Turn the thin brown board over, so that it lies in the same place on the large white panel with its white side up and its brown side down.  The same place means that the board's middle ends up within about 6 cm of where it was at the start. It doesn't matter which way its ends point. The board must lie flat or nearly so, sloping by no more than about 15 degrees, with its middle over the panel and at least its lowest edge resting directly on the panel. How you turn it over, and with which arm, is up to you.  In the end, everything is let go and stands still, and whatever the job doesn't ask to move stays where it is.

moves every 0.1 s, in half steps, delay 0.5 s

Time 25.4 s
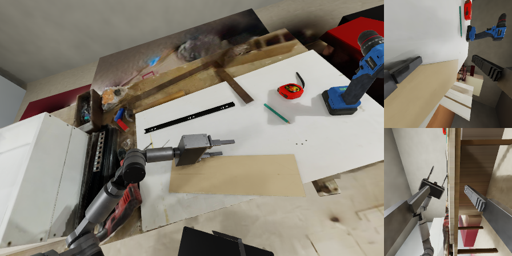C558 R502647232490499599499600500065e560612119 L500637303586547520547412507091e391616233

L495514477
L495512477
L495514477
L495514477
L494512475
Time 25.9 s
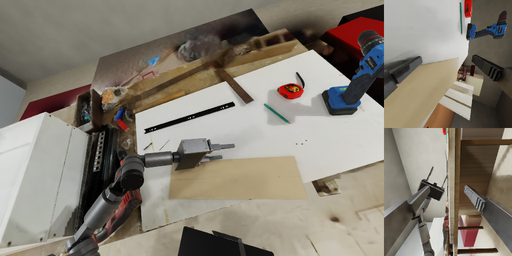C558 R502647232490499599499600500065e560612119 L500637299586547520547412507091e390617230

L494512475
L495514477
L495514477
L495512477
L495512477
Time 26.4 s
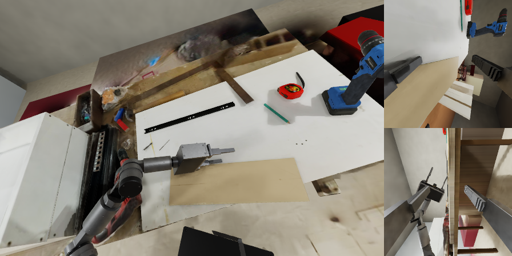C558 R502647232490499599499600500065e560612119 L499637295586547520547412507091e389618227

L495514477
L495514477
L495512477
L496512474
L496514474
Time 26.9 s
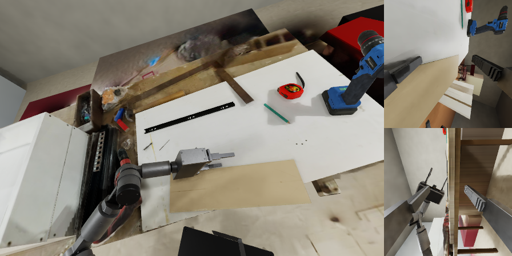C558 R502647232490499599499600500065e560612119 L499637291586547520547412507091e388619223

L494514475
L494514475
L496512474
L497512476
L496502482
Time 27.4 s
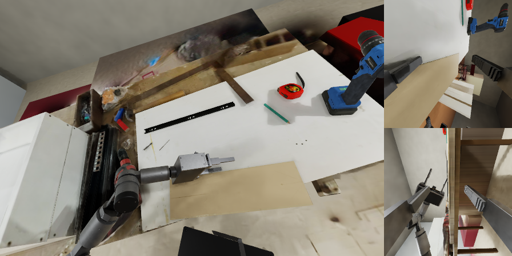C558 R502647232490499599499600500065e560612119 L498637287586547520547412507091e388620220

L496490491
L496492493
L499490494
L500484498
L499490496
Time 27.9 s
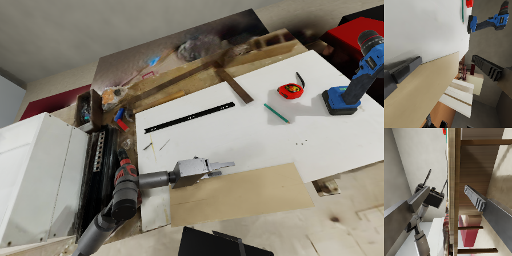C558 R502647232490499599499600500065e560612119 L498637283585548519548413508091e388621218

L497490497
L497484497
L499490496
L499500494
L499508494
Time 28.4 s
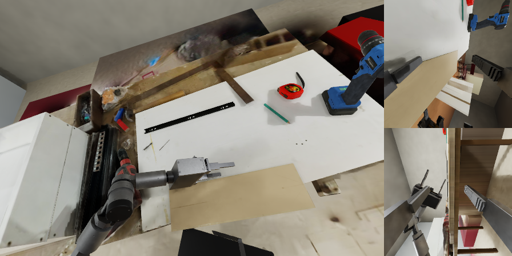C558 R502647232490499599499600500065e560612119 L498633283585549519548413509092e389621219

L499508494
L498508492
L498508492
L497510495
L497510495
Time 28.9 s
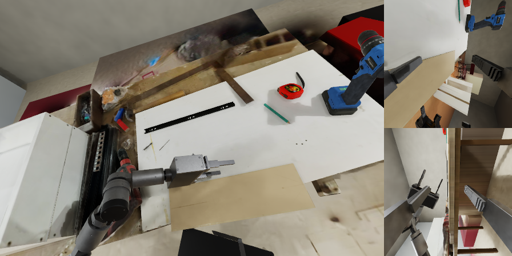C558 R502647232490499599499600500065e560612119 L498629283585549518548413509092e389620221

L499508494
L499508494
L498510492
L498508492
L497508495
L497510495
L498510492
L481502515498494502500e498500500
L434486572498474509500e499498506
L367464635499450513500e504494516
L302440668497430513500e504492520
L250432663494414510500e505492523
L227430626492406502500e504492520
L232438577489408496500e506492519
L280454534490424492500e506492517
L366476506494454493500e502496508
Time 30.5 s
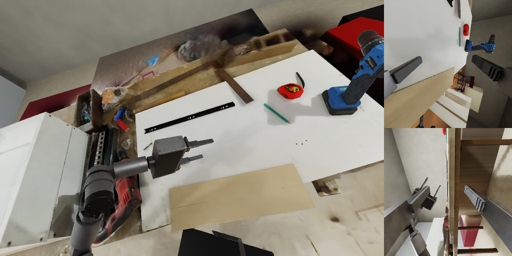C558 R502647232490499599499600500065e560612119 L471621309571555545547416527092e390619223

L452496497498484498500e498500502
L493504497
L502506498
L502506498
L502506498
